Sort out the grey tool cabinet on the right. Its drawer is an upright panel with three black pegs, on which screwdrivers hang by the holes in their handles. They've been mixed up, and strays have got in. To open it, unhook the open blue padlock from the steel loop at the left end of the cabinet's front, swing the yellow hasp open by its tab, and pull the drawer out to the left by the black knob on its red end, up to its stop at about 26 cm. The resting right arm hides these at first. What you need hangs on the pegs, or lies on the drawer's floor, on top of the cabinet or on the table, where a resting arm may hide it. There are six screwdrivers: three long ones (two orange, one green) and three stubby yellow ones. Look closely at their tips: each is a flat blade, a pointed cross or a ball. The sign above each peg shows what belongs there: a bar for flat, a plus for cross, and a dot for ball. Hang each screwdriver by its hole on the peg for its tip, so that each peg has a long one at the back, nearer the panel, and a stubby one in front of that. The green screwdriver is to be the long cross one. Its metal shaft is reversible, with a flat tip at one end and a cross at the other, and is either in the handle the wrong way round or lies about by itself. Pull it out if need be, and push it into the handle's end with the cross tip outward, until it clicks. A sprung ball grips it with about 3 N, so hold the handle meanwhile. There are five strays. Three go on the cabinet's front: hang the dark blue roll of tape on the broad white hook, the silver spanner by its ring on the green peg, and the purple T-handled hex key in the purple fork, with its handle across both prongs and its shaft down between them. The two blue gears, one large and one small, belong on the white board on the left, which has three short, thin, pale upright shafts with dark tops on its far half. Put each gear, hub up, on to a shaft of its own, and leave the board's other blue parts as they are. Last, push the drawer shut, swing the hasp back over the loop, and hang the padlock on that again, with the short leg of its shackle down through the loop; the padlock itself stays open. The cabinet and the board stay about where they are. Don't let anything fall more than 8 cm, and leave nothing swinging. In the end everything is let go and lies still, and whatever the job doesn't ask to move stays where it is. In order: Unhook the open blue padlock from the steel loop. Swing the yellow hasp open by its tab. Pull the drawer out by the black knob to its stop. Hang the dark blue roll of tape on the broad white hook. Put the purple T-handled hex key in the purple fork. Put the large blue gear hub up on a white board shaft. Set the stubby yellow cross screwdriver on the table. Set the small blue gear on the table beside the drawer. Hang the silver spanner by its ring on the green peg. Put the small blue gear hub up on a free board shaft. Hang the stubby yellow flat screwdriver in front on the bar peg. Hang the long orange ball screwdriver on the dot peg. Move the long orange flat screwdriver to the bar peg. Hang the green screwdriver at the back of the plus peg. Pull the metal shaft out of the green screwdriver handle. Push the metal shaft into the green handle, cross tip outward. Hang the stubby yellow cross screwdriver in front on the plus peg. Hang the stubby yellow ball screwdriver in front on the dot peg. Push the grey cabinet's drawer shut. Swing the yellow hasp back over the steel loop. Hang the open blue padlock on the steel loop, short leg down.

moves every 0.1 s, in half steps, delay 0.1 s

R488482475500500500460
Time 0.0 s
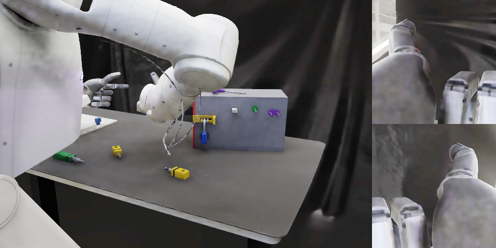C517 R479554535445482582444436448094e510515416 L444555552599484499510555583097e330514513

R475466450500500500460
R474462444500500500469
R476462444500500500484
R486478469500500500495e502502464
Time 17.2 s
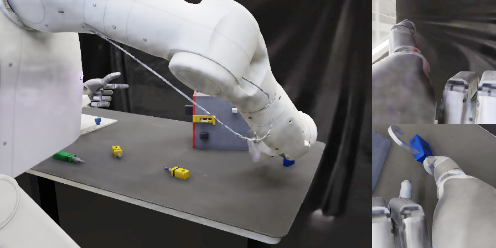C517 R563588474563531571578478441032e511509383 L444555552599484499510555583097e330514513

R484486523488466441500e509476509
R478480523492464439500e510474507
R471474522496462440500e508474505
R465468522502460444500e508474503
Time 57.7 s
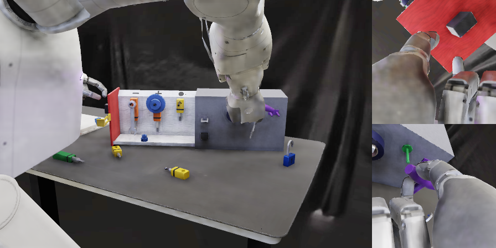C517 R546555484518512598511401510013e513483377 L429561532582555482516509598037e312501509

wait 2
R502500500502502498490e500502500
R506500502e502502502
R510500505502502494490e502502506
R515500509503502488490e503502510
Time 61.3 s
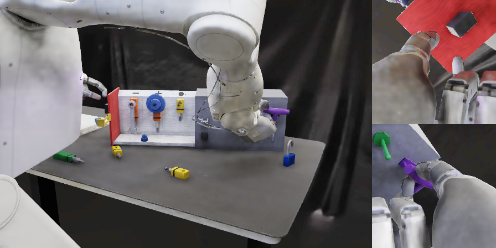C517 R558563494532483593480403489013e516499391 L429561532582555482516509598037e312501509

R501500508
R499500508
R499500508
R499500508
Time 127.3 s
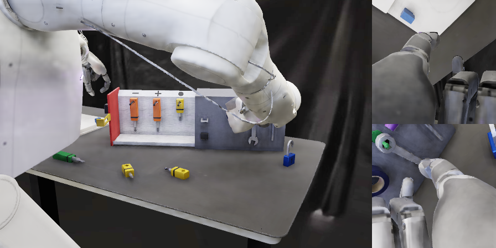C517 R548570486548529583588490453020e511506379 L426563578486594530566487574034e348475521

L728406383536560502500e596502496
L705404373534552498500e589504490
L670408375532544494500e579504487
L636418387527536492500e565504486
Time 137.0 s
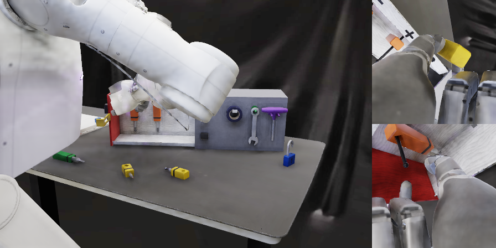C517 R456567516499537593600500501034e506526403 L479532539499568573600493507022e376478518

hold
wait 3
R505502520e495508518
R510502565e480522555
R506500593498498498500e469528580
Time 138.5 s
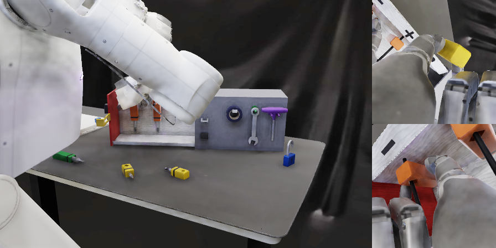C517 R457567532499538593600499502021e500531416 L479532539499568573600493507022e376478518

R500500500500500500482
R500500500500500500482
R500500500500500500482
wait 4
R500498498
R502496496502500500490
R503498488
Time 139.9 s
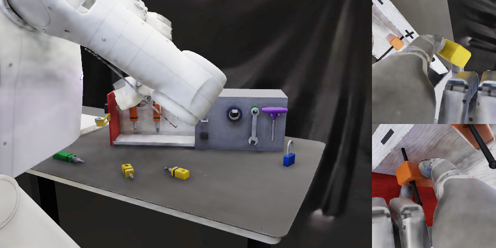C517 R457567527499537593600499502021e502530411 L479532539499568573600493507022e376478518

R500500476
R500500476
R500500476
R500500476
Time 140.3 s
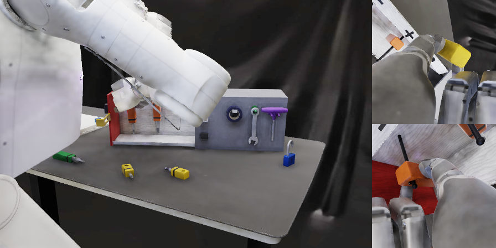C517 R456567521499537593600499502021e503529407 L479532539499568573600493507022e376478518

R500500476
R500500476
R499500478
R499500478
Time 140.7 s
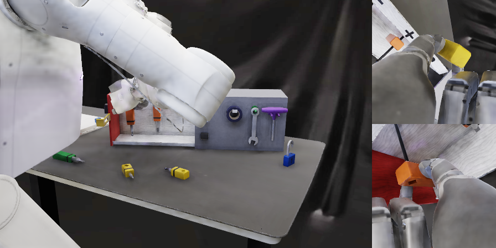C517 R456567516499537593600499502021e504528403 L479532539499568573600493507022e376478518

R499500478
R501502486
R512480463
R522456435
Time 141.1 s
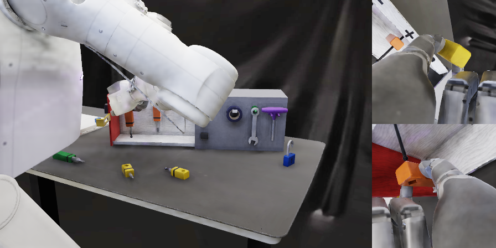C517 R456566512499537593600499502021e506526399 L479532539499568573600493507022e376478518

R517474459
R505496490
hold
hold
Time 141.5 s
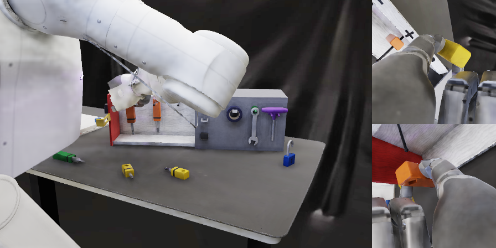C517 R459561505499537593600499502021e509520392 L479532539499568573600493507022e376478518

hold
R512504505e504494502
R543516513e511480511
R585526522502500502490e521462517
R621526522502504502490e523452518
R639518513500508502490e521450513
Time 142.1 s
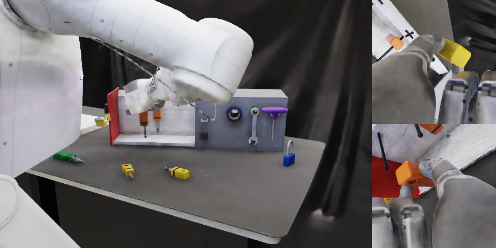C517 R475566509499536593600500501021e512515395 L479532539499568573600493507022e376478518

R628502504500508502490e518456507
R586496500500506500490e510472503
R534498500e504490500
R504500500
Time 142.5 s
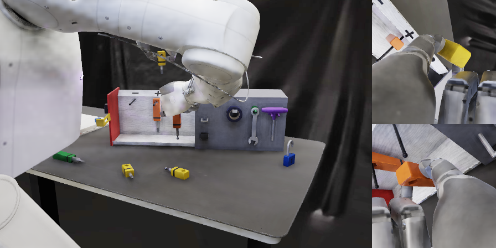C517 R494567509503537593600501496021e514508397 L479532539499568573600493507022e376478518

hold
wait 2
R500500506
R501500512
R501500514500504502490
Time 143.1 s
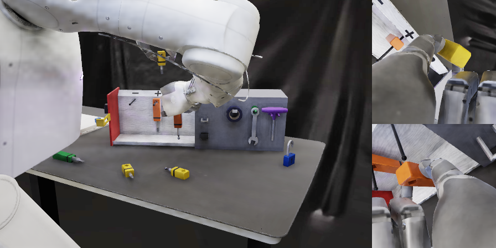C517 R494567511503537593600501496021e514508397 L479532539499568573600493507022e376478518

R499498514500506502490
R499500512500506500490
R501500512
R501500512500504500490
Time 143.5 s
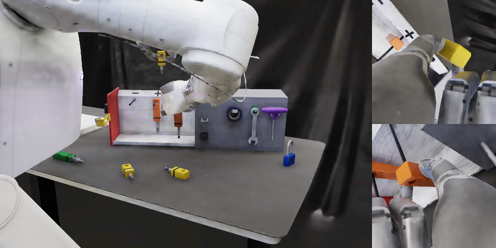C517 R494567513506537593600502493021e514509399 L479532539499568573600493507022e376478518

R499498512500506500490
R501498510
R501500508500504500490
R499500508
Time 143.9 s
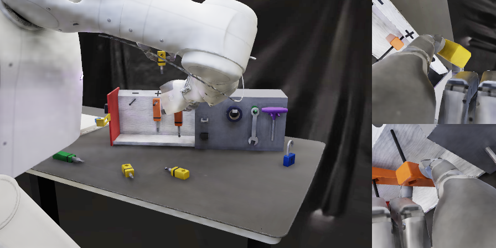C517 R494567515510537592599501489021e514509400 L479532539499568573600493507022e376478518

R499500508500504500490
R502500506
R500498506500502500490
R500500506
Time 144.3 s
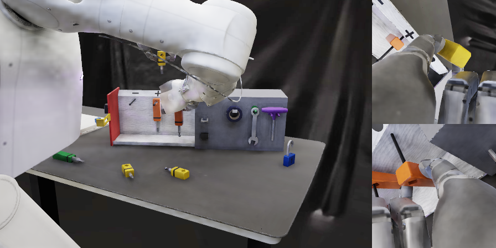C517 R494567517512537592599501487021e514510401 L479532539499568573600493507022e376478518

R500500506500504500490
R501498508
R501500508500504500490
R499500508
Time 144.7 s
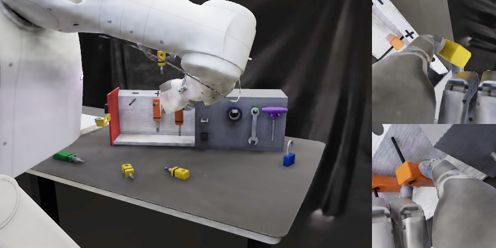C517 R495567518514537592599501484021e514510402 L479532539499568573600493507022e376478518

R500500506500502500490
R500500504
hold
hold
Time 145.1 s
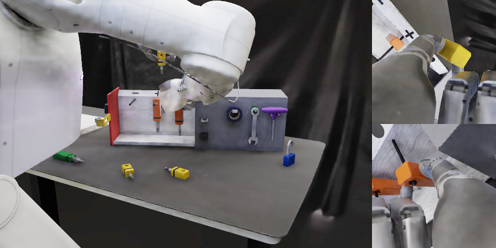C517 R495567519515537592599501483021e514511403 L479532539499568573600493507022e376478518

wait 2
R501500508500506500490
R501500516500510500490
R501500516500510500490
R501500516500510500490
R499500510
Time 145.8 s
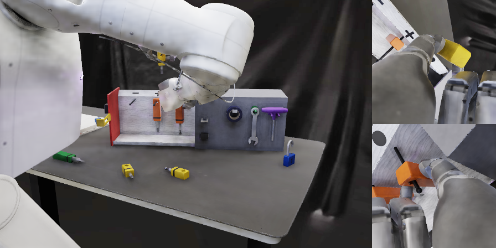C517 R495567522521537591597501477021e513511404 L479532539499568573600493507022e376478518

hold
R500500500500500502517
R500500500500500502517
R500500500500500500514
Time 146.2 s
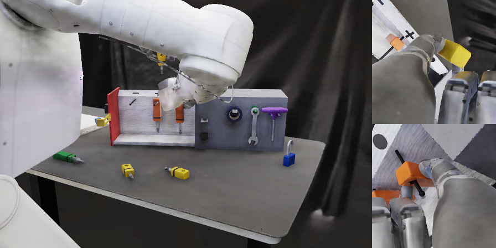C517 R495567523523537590597502475026e513512404 L479532539499568573600493507022e376478518

hold
hold
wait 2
R499500488
R498500476
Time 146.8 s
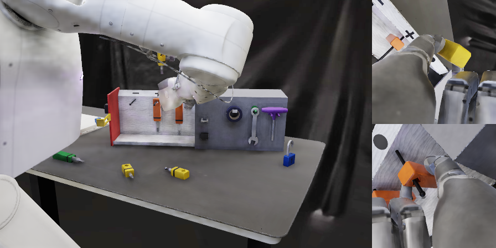C517 R495566522522537590597502475033e513512403 L479532539499568573600493507022e376478518

R501500482e497510478
R501496482e495510478
R498496476
R499496478
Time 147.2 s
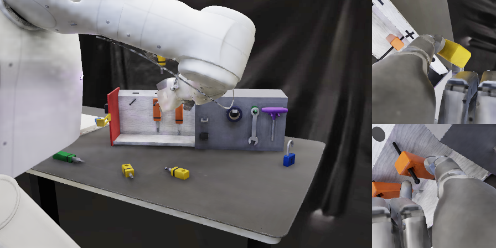C517 R494566517522537590597502475033e513512399 L479532539499568573600493507022e376478518

R499494478
R500494474
R501494478
R490480467
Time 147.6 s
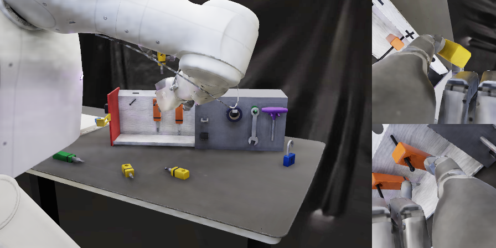C517 R494565513522537590597502475033e514509393 L479532539499568573600493507022e376478518

R477466450
R474462442
R474462442
R486478467
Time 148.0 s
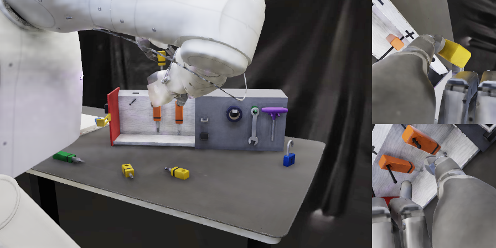C517 R488557501522537590597502475033e514503385 L479532539499568573600493507022e376478518

R499496492
R502500500
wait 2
R493506510500496500500e501508510
R476522532500488498500e502532536
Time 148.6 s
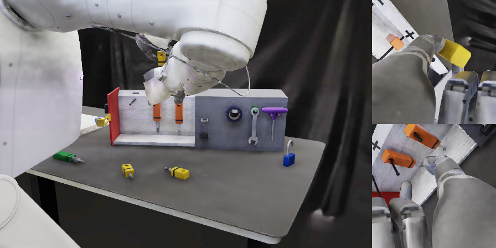C517 R488557501522537590597502476033e513504385 L479532539499568573600493507022e376478518

R456538553500480498500e496556560
R444546562500478498500e489568571
R442544556498480498500e484562567
R457528537498486500500e487540545
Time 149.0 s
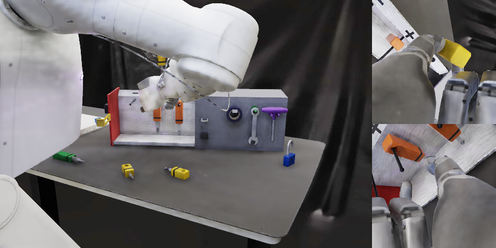C517 R479565511510537592599500489033e513512394 L479532539499568573600493507022e376478518

R483510515e493516518
hold
hold
hold
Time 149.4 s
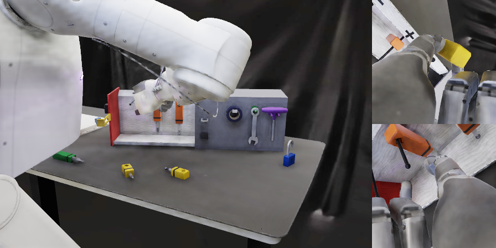C517 R475567515506537593600500493033e511517400 L479532539499568573600493507022e376478518

hold
R505502520e497508516
R510504563e489520553
R506500593500502500500e481526581
R499496574e482518567
R498496532e492506530
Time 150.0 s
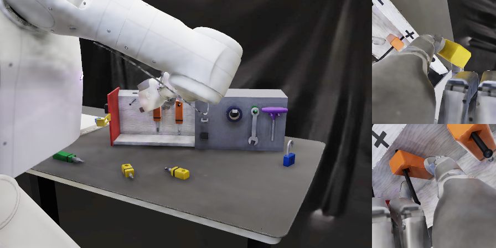C517 R476567529507538592600499492033e509521410 L479532539499568573600493507022e376478518

R500498506
hold
hold
hold
R498500500498500500466
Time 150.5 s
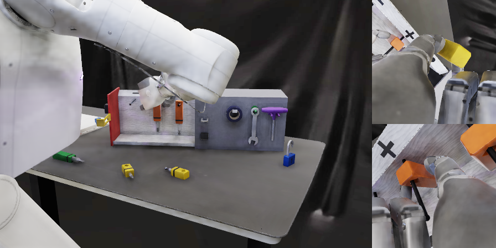C517 R476567530507538592600499492033e508521413 L479532539499568573600493507022e376478518

R498500500498500500466
R500500500500500500482
R500500500500500500482
R500502500500500500482
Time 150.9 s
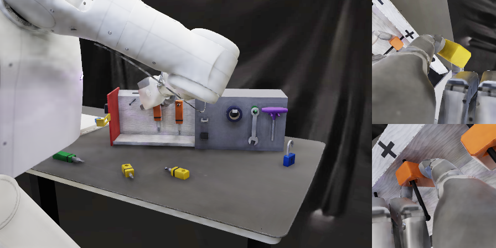C517 R476567530507538592600499492021e508521413 L479532539499568573600493507022e376478518

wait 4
R500498498502500500490
R500496496504500500490
R501498488
R501498480
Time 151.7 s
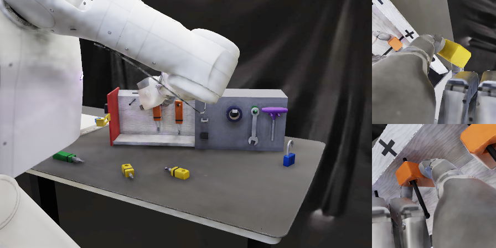C517 R476567529507537593600500493021e508521411 L479532539499568573600493507022e376478518

R502500476
R502500476
R502500476
R502498476
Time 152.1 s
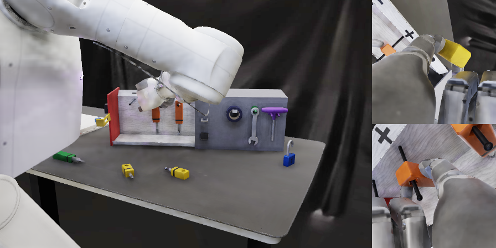C517 R476567524507537593600500493021e509520407 L479532539499568573600493507022e376478518

R502498476
R501500478
R501500478
R499500478
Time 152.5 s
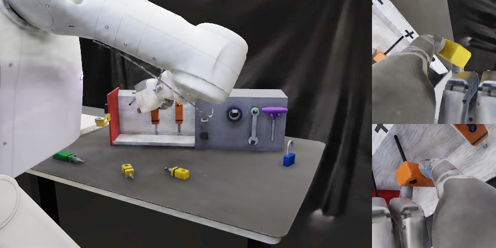C517 R475567519507537593600500493021e510518402 L479532539499568573600493507022e376478518

R501500486
R503500488
R501498484e497504482
R501500486e497504482
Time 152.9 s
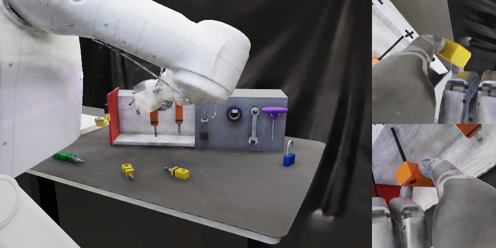C517 R475567515507536593600500492021e511518399 L479532539499568573600493507022e376478518

R501502486
R501498486
R501498488
R501500490
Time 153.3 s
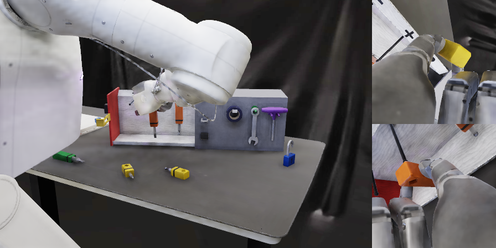C517 R475567512507537593600500493021e511517396 L479532539499568573600493507022e376478518

R502500494
R486488493
R469478490
R482488495
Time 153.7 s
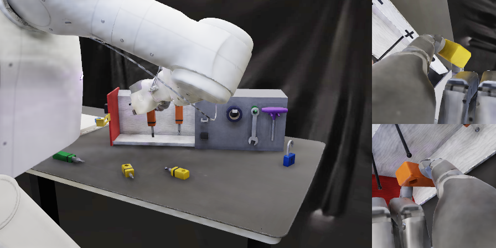C517 R471564511507536593600500493021e511517395 L479532539499568573600493507022e376478518

hold
hold
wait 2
R470506504502498504490e493514508
R411516512501494512490e480542525
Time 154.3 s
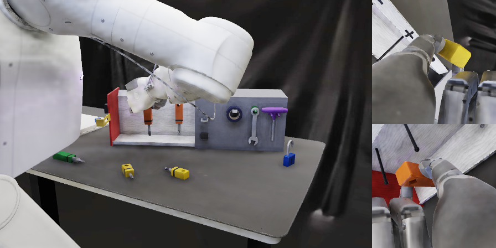C517 R470565511507536593600500493021e511517395 L479532539499568573600493507022e376478518

R399514511499492516490e476548529
R450506505499496508490e487524513
R492500501
hold
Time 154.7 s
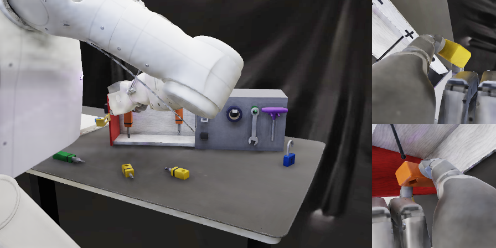C517 R456567512501537593600507496021e507524399 L479532539499568573600493507022e376478518

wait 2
R500500506
R499500512
R499498516
R501498516
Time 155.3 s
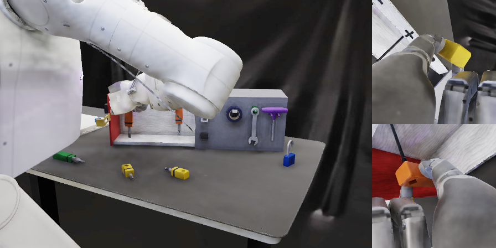C517 R456567514501537593600507496021e507524401 L479532539499568573600493507022e376478518

R501500512
R499500512
R499500512
R499498512e490516503
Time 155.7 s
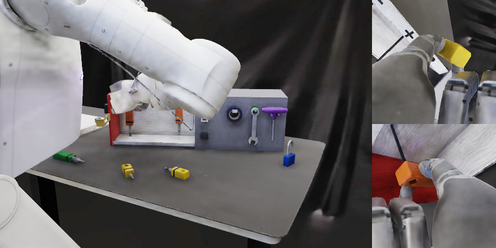C517 R456567517501537593600507496021e506526403 L479532539499568573600493507022e376478518

R499498510e488516501
R499500508
R499500508
R499500508
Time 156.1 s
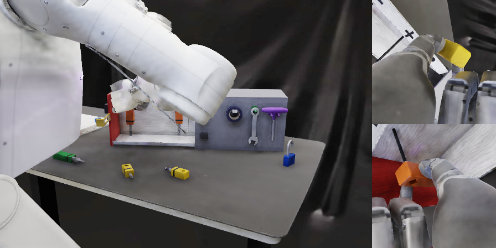C517 R457567519501537593600507496021e505527404 L479532539499568573600493507022e376478518

R499500508
R499500508
R500500506
R500500506e490512499
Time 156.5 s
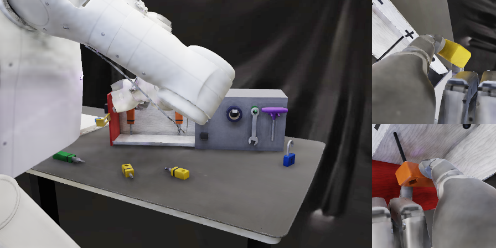C517 R457567520501537593600507496021e504528405 L479532539499568573600493507022e376478518

R500498506e490514501
R500500506
R499500508
R499500508
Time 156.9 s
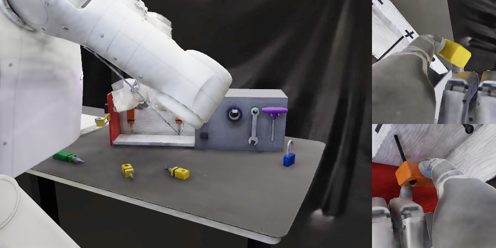C517 R457567522501537593600507496021e503530406 L479532539499568573600493507022e376478518

R500500506
hold
hold
hold
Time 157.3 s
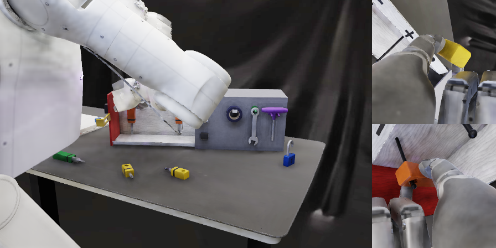C517 R457567523501537593600507496021e503530407 L479532539499568573600493507022e376478518

hold
R499500508
R501500516
R501500518
R501500516
R501500516
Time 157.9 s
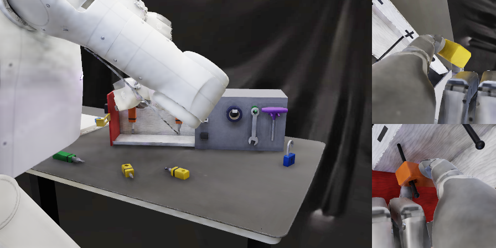C517 R457567526501537593600507496021e502531409 L479532539499568573600493507022e376478518

R501502518
R499502518500500498490
R501500516
R501500510
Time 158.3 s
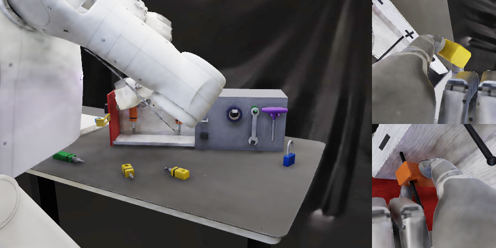C517 R457567529501537593600507496021e501531412 L479532539499568573600493507022e376478518

Re492508499
R500500500500500500517e494508498
R500500498500500500517
R500500500500500500514
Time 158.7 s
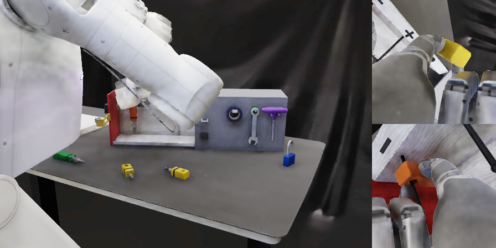C517 R457567530501537593600506496031e500532413 L479532539499568573600493507022e376478518

hold
hold
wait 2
R499500490
R499500482
